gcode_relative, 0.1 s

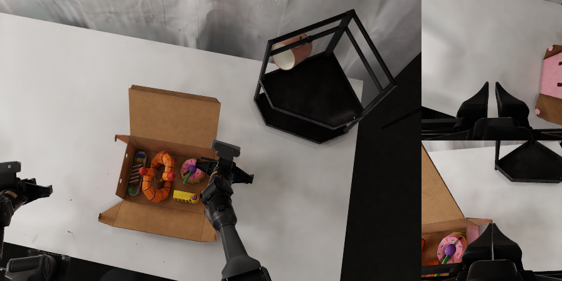R 401 -155 89, 56 -5 -83, -7 -100 1, 2. L 214 358 162, 48 14 -87, 29 -96 0, 16. Camera 122 -165 1272, 27 6 -96, 21 -98 0

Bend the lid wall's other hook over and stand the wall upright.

T1 G91 G1 X-2.7 Y-0.2 Z-0.8 A0.0 B-1.8 C-0.1 S0.0
T2 G91 G1 X0.0 Y0.0 Z0.0 A0.0 B0.0 C0.0 S16.4
